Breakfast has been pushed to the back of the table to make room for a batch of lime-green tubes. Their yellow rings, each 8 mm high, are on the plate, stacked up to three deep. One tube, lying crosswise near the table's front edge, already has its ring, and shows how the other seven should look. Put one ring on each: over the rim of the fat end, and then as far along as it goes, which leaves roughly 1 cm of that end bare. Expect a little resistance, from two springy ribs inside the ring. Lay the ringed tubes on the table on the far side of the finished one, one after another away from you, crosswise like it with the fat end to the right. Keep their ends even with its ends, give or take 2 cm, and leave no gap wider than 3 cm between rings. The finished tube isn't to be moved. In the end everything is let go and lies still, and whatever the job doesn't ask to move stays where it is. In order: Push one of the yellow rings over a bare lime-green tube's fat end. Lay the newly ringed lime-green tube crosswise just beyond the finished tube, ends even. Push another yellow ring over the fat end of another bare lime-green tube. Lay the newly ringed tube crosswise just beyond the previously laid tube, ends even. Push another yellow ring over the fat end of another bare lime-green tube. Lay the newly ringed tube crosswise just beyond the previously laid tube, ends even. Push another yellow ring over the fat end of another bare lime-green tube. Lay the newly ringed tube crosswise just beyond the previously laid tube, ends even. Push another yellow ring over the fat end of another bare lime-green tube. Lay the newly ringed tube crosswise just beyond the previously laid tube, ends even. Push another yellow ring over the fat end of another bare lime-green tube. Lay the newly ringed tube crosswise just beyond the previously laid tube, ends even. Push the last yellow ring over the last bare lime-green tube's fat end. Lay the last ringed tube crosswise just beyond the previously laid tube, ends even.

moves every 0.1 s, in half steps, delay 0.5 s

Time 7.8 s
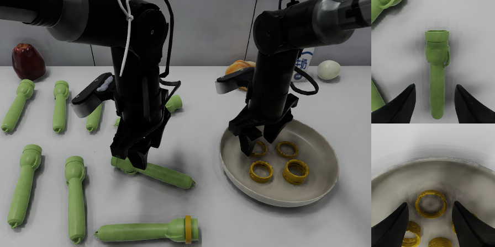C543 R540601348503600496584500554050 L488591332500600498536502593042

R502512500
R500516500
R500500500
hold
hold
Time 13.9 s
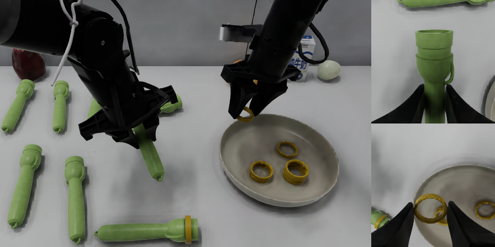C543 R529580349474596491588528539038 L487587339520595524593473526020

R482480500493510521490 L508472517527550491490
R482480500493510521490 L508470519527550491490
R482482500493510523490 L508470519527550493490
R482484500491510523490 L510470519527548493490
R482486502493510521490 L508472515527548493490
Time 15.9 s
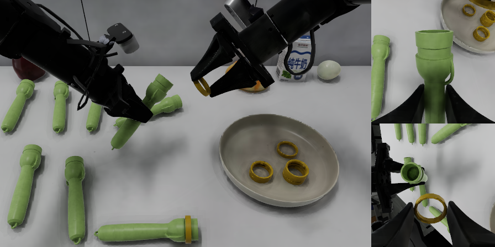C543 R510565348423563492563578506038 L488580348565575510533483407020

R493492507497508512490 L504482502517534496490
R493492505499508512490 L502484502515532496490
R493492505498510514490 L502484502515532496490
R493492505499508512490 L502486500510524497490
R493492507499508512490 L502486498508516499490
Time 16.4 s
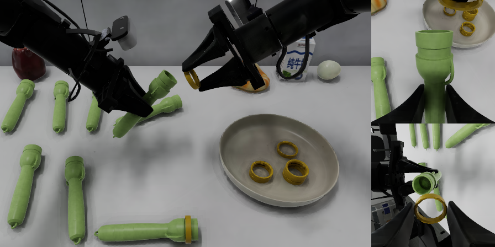C543 R507562349417555494555583501038 L489578349569572502513490401020

R497494506499506508490 L504486499504510499490
R500498504 L504486499504506499490
R501500504 L504486499504506499490
R503502504 L504488499504506499490
R503502504 L502488498502506498490
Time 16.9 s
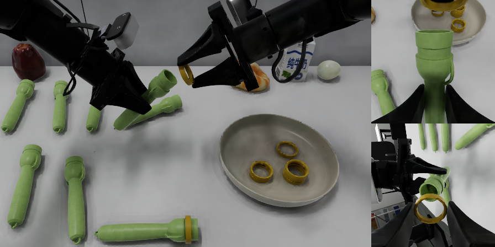C543 R505561349413549497549587496038 L489577350570571496498496400020

R503502504 L502490500
R502500502 L502494500
R502500502
hold
hold
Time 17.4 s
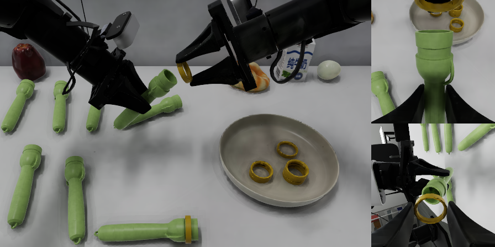C543 R505560349412547498547588496038 L489577350570571495496497400020

R498506504501500504490
R489510507501500508490
R487514506501500508490
R485520504
R484524502
R484524500
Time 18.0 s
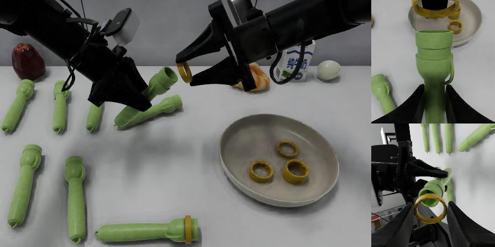C543 R504560350411546499546589496038 L489576350570571495495498400020

R480520498
R476514497
R474510497
R474506497
R478504499498498486490
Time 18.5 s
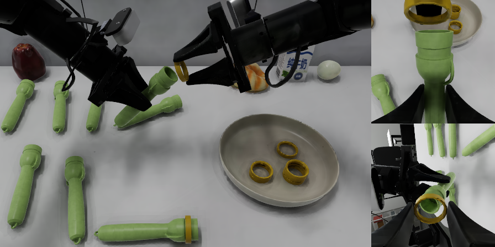C543 R503562352410543501543590497038 L489576350570571495495498400020

R480506500495498471490
R484510500495500461490
R488512501497500455490 L504500497
R490514501499500456490 L504500497
R492516501500502454490 L502498498
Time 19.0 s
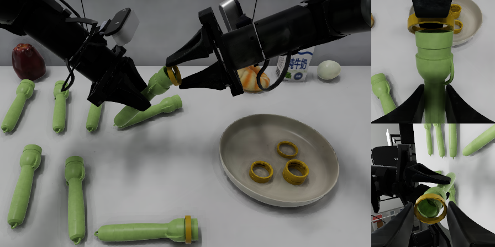C543 R500562351410544500544590497038 L489576350570571495495498400020

R490518499498502468490 L502500498
R488522499498502482490 L502500498
R490520499497500494490 L502500498
R492516499
R494514499
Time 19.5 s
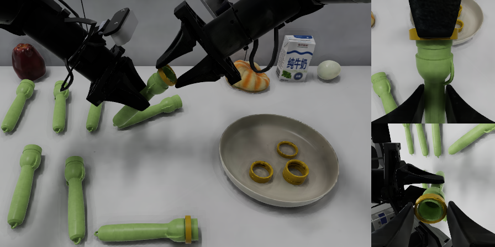C543 R498563351426568499568574497038 L489576351570571495495498400020

R494510499
R494510499
R494510499
R496508500
R498504500
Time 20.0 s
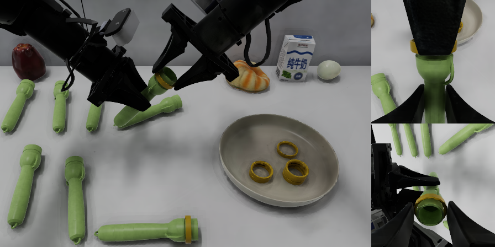C543 R497565351431572498572569496038 L489576350570571495495498400020

hold
hold
R500502500500500498520
R500502498500500498520
R500502498500500500513
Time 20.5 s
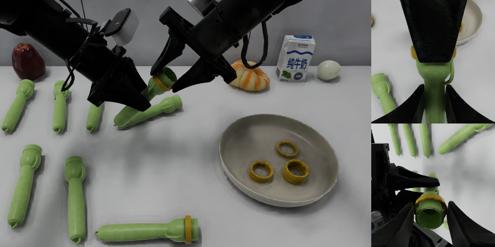C543 R497566351431572498572569495038 L489576350570571495495497400020

hold
hold
hold
hold
R516484500 L491506491501498506490
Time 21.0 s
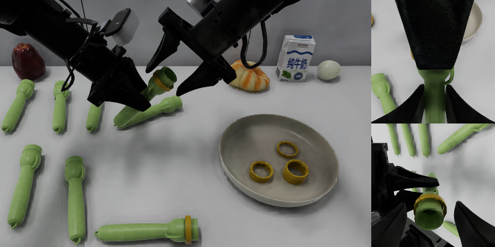C543 R497566351432573498573568495056 L489576350570571495495497400020

R530466500 L484512482501498512490
R553456494501500494500 L488516468501496524490
R576454489499500488500 L497516461504496533490
R574466487499500488500 L502512464504494533490
R575498481497500479500 L505512462504494533490
R574526475497500473500 L503514462504494535490
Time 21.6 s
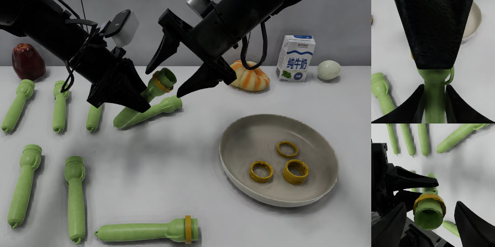C543 R497565351432573498573568495056 L488577349569572494495496400020

R570536472498500469500 L502514466504494533490
R574540473498500468500 L502514464504494533490
R577540477498502468500 L502514464506492535490
R573536479500502470500 L502512466506492533490
R575538479500502470500 L502510466506492533490
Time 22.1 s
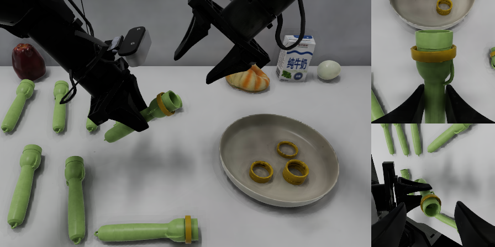C543 R511561349439579498579561496056 L489580339552585494496495400020

R577540479500504468500 L502510464506494533490
R572536485502504470500 L502508466506494531490
R574538485502504468495 L502510464506494533490
R577538483502504466495 L503510460506494535490
R572536485502504468500 L501510462504494533490
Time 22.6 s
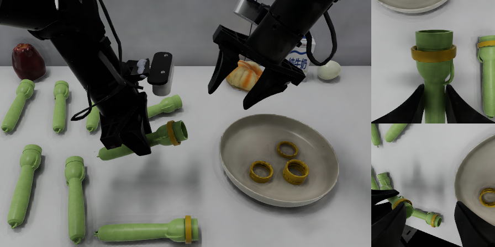C543 R525570342458590495591542497056 L490584329530595494498494400020

R570534487504504470500 L501530472505496527490
R564530488503504474500 L500548484504496519490
R558526489503504476500 L501554492504496515490
R551520492502504480500 L501552494505498511490
R537512496504504486500 L502536500505498507490
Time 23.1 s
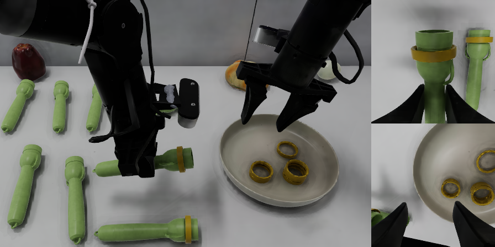C543 R539578337479598494598521497052 L491586320508600496501496400020

R530508500503504488500 L503530504
R526506501503504490500 L503526506
R524504501503504490500 L503526506
R522504499503502492500 L501524506
R520504498503502492500 L503524506
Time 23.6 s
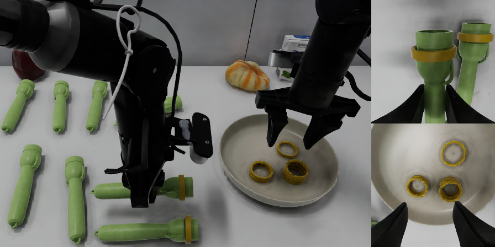C543 R549584334493600494600507497052 L491595316497600495504496400020

R520504500503504492500 L503522506
R520502500503504492500 L503522506
R516500500503504494500 L501518506
R512498501 L501512506
R510496503 L501508506
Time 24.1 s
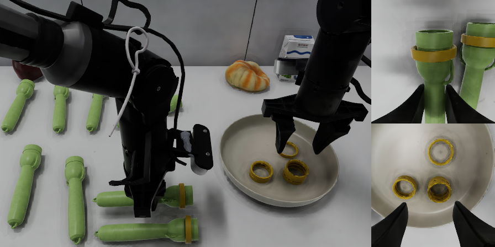C543 R552586333498600494600501497052 L491599316496600495504496400020

R508496503 L501506506
R508496503 L501506506
R508496503 L501504504
R508496503 L502502502
R506498503
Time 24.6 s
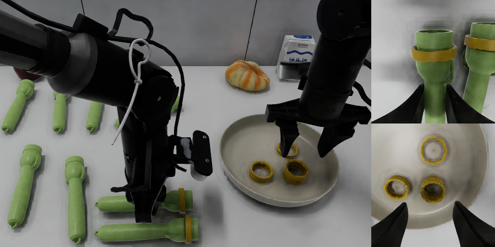C543 R553587332501600495600499497052 L491601316496600496504496400020

hold
hold
hold
hold
R500522498 L500500500500500500514
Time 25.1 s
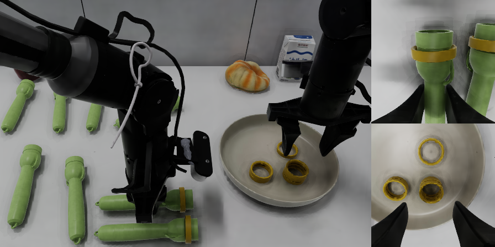C543 R554587333502600496600498496052 L491602317496600498504498400020

R499542496 L500500500500500500511
R499550496 L500476500500500500506
R498550498 L500452500
R498544498 L497426510500494498500
R498538498 L494408519502488496500
R500532498 L491412523502486496500
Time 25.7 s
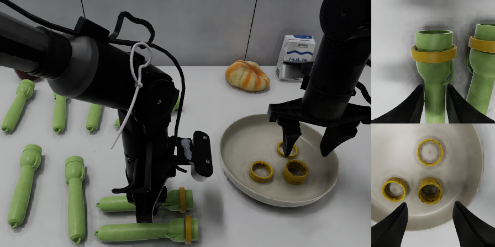C543 R555588332501600497600498495052 L491602317496600498504498400030

R500524498 L479438538502474496500
R500516498 L467462552500462496500
R500512498 L462476564501452494500
R500510496 L461480568501450492500
R500510496 L462486564501450492500
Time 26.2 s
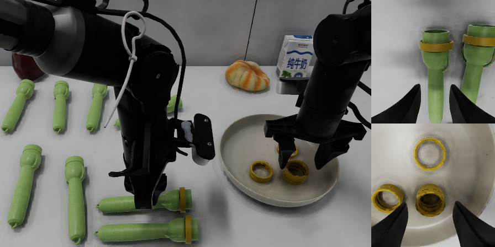C543 R555596332501600497600499495052 L491591318497600499507499400030

R500508498 L462490562501450492500
R500506498 L464490562499448492504
L464488564501448492500
L464488564501450492500
L464488562501450492500
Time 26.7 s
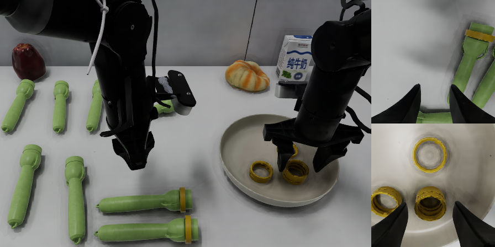C543 R555597332501600497600498495052 L484586331500600501535501406030

L464488564499450490500
L462488564499448490500
L462488564499448490500
L462488562501450492500
L464488562501450492505
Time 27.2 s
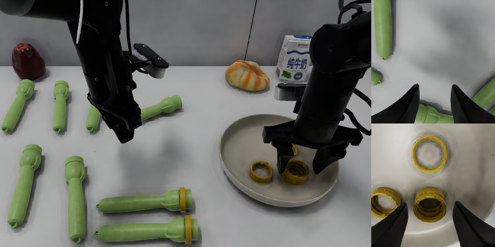C543 R555598332502600496600498495052 L475585346503600505567501426033

L462488562501450492505
L462488564501450492500
L460488564501450490500
L460486562503450490500
L460486562503450488500
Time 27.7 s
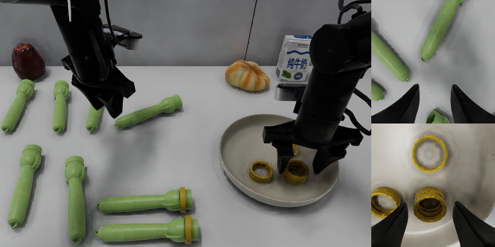C543 R555598332502600496600498495052 L468585358505600508587499450036

L475488541503464492500
L477496536503468492500
L477502536503470492500
L477506536503472492500
L481502526503480494500
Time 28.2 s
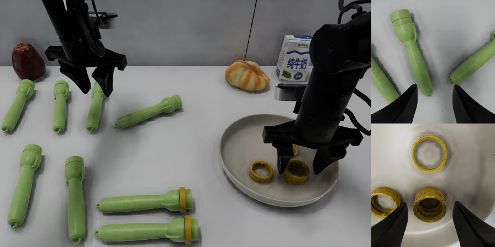C543 R555598332502600496600498495052 L460584371506599513598496482038

L486504514500488496500
L495508509498494498500
L497510508
L497510506
L498508504498496498500
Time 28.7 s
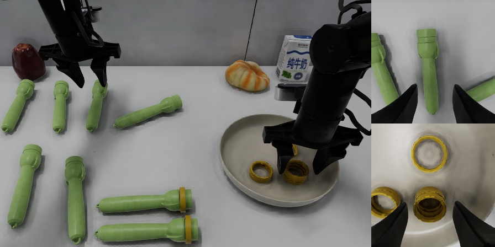C543 R555598332502600496600498495052 L456587377506599515600493502038

L498508504
L497510506
L497504508
L497500508
L497496506
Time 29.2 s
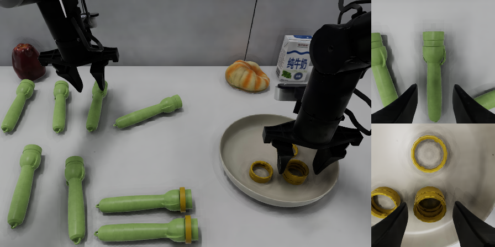C543 R555598332502600496600498495052 L455590378506599513600494504038

L500494504
L500494504
L498494504
L500494504
L500494502
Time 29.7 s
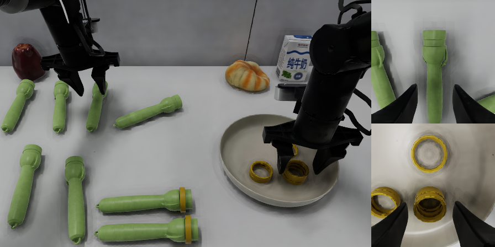C543 R555598332502600496600498495052 L455592378506599513600494504038

L500496502
L500496502
L500496502
hold
hold
hold
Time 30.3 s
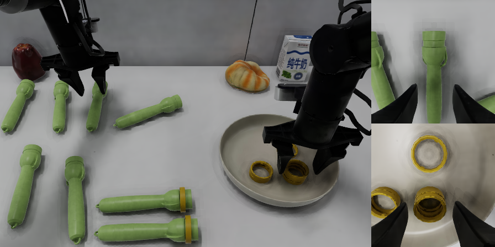C543 R555598332502600496600498495052 L455592378506599513600493505038

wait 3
R500500500500500500472 L499520508496500501500
R500500500500500500472 L498542514494500501500
R500500500500500500486 L499558506492500501500
R500500500500500500487 L499568494490500503500
R500500500500500500487 L501556490492500501500
R500500500500500500487 L503544494
L503532494
L501526494
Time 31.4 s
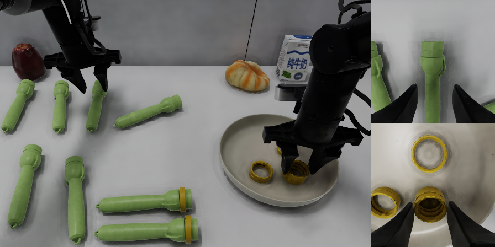C543 R555598332502600496600498495038 L455596381507599513600493506038

L501522492496500501469
L501518492496500501469
L501518492496500501483
L499518492496500501488
L499516492498500502489
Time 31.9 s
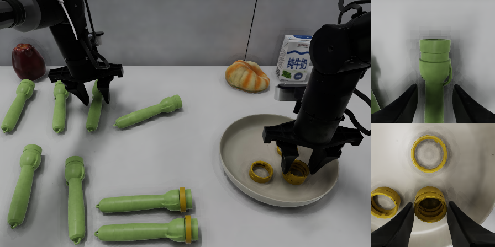C543 R555598332502600496600498495038 L456601381507599512600493506038

L499516494498500502489
R500486500 L497490494
R500474500 L499466494
R500452500 L503432488500508498490
R498428504 L510398487507514495490
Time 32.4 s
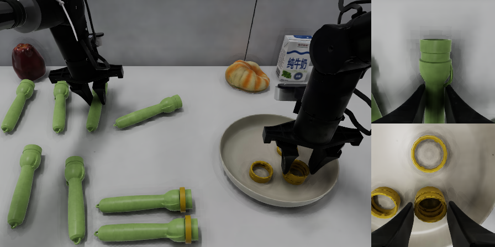C543 R555598332502600496600498495038 L456601381507599513600493506019

R489412507501500506490 L520406484513528492490
R483406506501500512490 L527432479516538488490
R469422508502500520490 L531460476518542486490
R457440509501500528490 L535472476520544484490
R450456512500500532490 L537470480524544483490
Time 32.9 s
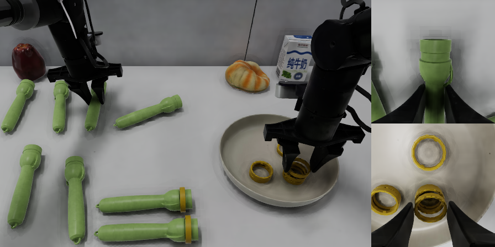C543 R555594332502600496600498495038 L456596379507599511600492505019

R446462513500498534490 L536466482526544483490
R446464515502498534490 L536464484526544483490
R446466515502498534490 L534466484526544483490
R446468513500498536490 L532466482526544483490
R446470515500498536490 L533466480526544483490
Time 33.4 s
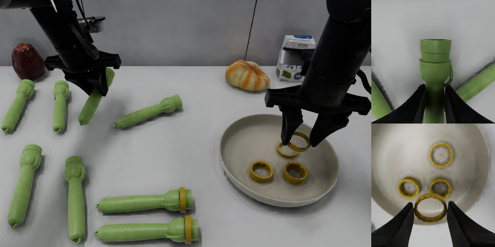C543 R549582335490599497599510495038 L462589373521596516596483478019

R446470515500498536490 L533466480524544483490
R446470515500498534490 L535466480524544483490
R446468515502498534490 L535466480526544483490
R444468515502498536490 L535466478526544483490
R443466517502498536490 L535466478526544483490
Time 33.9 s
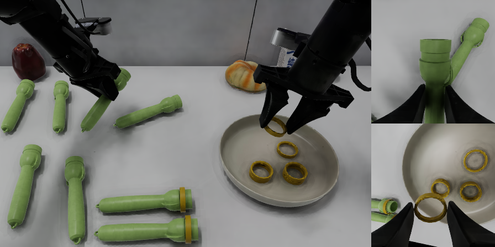C543 R539577338468595498595532495038 L469587368538590520582477448019

R445466519502500536490 L533466478524544483490
R445466519502500536490 L533466474524544483490
R445464517502498536490 L536466470522546483490
R445464517504498537490 L536466466523546481490
R447462518504498537490 L536466466521548480490
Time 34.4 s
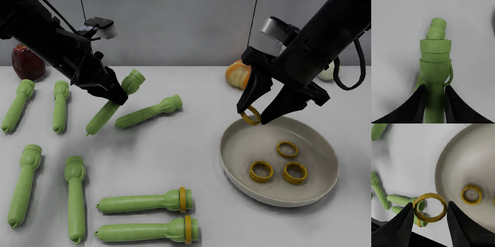C543 R529573341448585498585552495038 L475584363554582518561477424019

R447462518504498537490 L537470464521548480490
R447462518504498537490 L537472464521546480490
R448462516504496537490 L534474466520544482490
R452462514504496533490 L532476470516540484490
R460464511503496527490 L527478475514534486490
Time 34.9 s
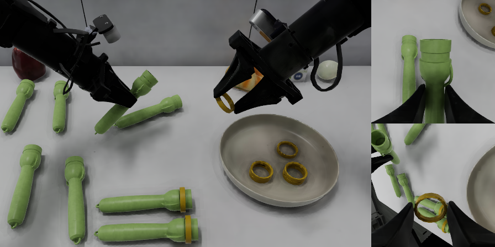C543 R518570345429571499570571494038 L482580357568572511531485406019

R465466508503496525490 L522478483512526487490
R469468504503496523490 L520478486509522489490
R469470502503496521490 L518478488507518491490
R469472502504496519490 L518478488507516491490
R476474501502496514490 L515480490505514493490
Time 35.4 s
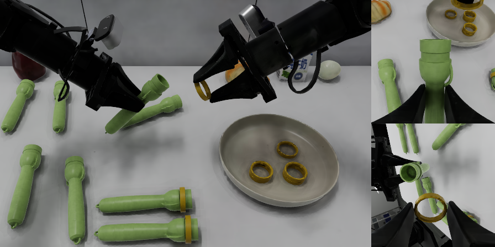C543 R511567348418557501557582493038 L486579352575566501508493401019

R476474499502496514490 L515480492505510493490
R476472501504494517490 L513482492503508494490
R476472499504494517490 L513482494503508494490
R480474498504494513490 L513482492503508494490
R484476496503496508490 L513482492503508494490
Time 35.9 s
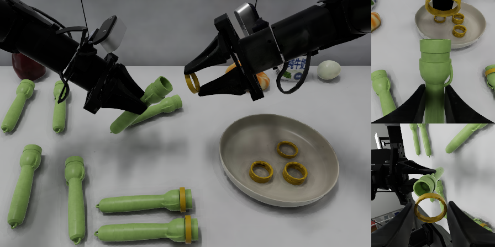C543 R507565350413550501549587493038 L487578351577563497499497400019

R486478496503496508490 L511486495502506496490
R488478497503496508490 L506490499
R488478497503496506490 L502494500
R490482497503496504490
R494488497
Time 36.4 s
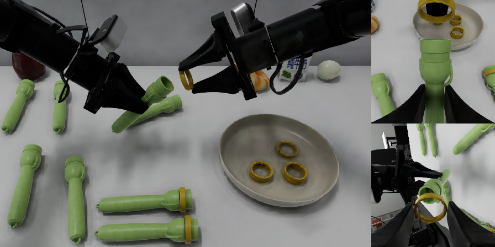C543 R506565350411546501546589493038 L488577350578562496497497400019

R498492498
R500496500
hold
hold
R496508500498498500490
